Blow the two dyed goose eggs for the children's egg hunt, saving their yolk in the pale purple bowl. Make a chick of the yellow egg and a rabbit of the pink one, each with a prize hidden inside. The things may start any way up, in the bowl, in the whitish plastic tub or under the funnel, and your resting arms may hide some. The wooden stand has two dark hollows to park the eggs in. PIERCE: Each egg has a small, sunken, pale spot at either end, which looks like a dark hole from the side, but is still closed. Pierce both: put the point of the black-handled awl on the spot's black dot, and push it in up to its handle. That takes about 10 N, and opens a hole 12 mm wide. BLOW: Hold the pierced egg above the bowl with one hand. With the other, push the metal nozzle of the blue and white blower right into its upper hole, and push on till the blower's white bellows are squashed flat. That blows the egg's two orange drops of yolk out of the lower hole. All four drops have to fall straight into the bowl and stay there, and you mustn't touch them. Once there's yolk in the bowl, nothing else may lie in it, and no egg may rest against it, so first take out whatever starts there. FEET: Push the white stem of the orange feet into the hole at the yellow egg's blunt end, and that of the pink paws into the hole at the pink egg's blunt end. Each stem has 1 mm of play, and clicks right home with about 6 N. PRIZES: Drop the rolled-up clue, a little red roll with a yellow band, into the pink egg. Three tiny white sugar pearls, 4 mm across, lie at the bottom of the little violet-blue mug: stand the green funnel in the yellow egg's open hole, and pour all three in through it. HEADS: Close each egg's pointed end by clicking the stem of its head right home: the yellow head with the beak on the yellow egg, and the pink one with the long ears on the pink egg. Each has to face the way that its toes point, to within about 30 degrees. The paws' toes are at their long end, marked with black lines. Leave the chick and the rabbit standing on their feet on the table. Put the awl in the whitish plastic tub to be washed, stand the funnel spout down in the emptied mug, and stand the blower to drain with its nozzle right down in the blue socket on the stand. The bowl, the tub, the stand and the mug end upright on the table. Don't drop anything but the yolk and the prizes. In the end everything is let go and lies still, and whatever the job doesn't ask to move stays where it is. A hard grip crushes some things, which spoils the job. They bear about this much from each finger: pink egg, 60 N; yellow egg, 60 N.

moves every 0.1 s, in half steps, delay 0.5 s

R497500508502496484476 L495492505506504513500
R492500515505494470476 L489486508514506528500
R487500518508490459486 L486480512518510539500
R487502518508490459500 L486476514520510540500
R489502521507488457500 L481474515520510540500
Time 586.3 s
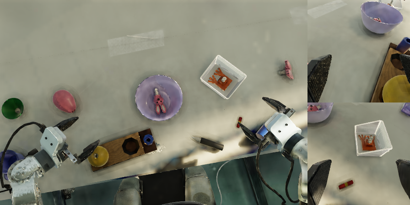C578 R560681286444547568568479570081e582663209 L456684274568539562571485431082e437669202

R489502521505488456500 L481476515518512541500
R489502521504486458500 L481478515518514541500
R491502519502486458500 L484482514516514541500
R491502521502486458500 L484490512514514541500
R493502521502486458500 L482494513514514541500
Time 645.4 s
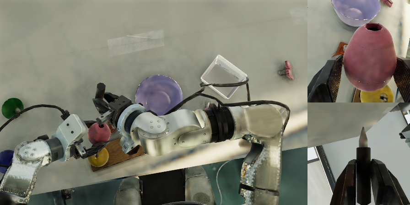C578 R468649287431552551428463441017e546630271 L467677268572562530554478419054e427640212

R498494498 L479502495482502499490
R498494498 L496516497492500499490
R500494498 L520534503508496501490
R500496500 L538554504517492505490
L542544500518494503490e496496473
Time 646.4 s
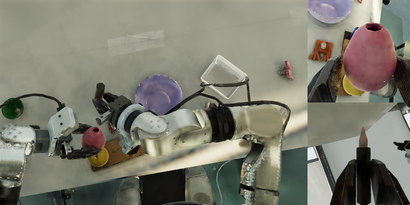C578 R468649287431552550429462441017e546630271 L467670266580560509536465413054e427641218

L523566493493500507490
L508562489477506507490
L492558489463508506490
L482558483456510508490
L483552481458512510490
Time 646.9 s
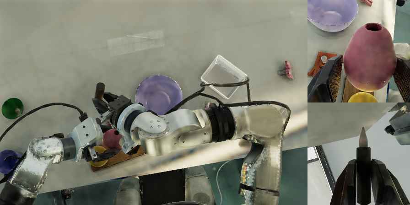C578 R468648287431552551428462441017e546630271 L477681267577559523542480411054e428644216

L485548481464514511490
L494534485479516517490
L500522488493516521490
L510510489506520525490
L518504489512524528490
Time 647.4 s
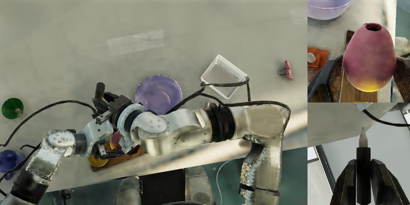C578 R468648287431552551428462441017e546630271 L478690266577563505535464413054e429650222

L520500491516526529490
L515502492512522524490
L509504493509518522490
L509504493507518519490
L509502495507518519490
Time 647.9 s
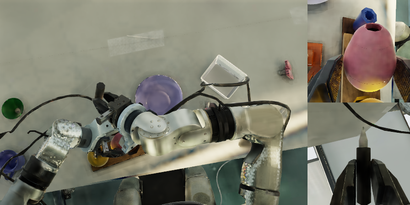C578 R468648287431552551428462441017e546630271 L480693266568573494527468409054e431651229

L509502493507518519490
L505504495504514517490
L499506494500506510490
L495508495499500506490
L494506497
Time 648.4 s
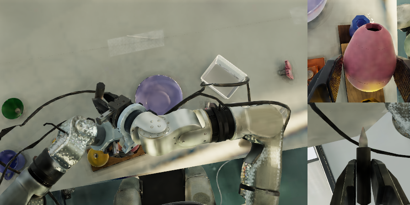C578 R468648287431552551428462441017e546630271 L484691266556583492515481403054e433649234

L494506499
L494506499
L494506499
L494506499
L494506499
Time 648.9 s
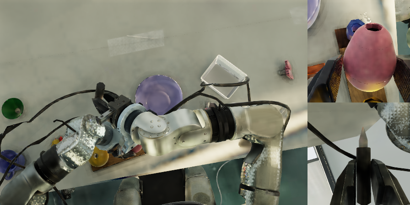C578 R468648287431552551428462441017e546630271 L485691265551586491510484402054e434648236

L494506499
L496506499
L498504498
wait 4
R527496506 L500514500
R553492512 L500526500
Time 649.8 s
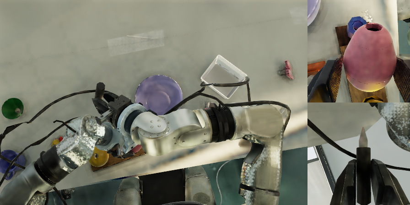C578 R468648287431552551428462441017e547629270 L484691265549586491511484402054e434648236

R571500509 L500528502
R573512501498494498490 L499522504
R565516498498494498490 L501518504
R563518497498494498490 L502516502
R565520498498494500490 L502516502
R570522503 L500514502
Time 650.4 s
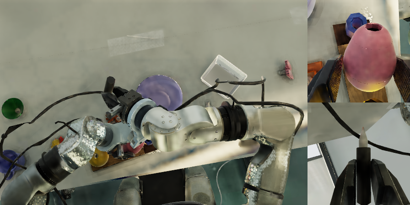C578 R477647291432551553427463442017e554629268 L484695265549587490511483402054e434649236

R539516496 L502508502
R511510494 L502504500
R497506493 L502502500500502500522
R500508498 L502502500500502500522
R500508498 L502500500500502500518
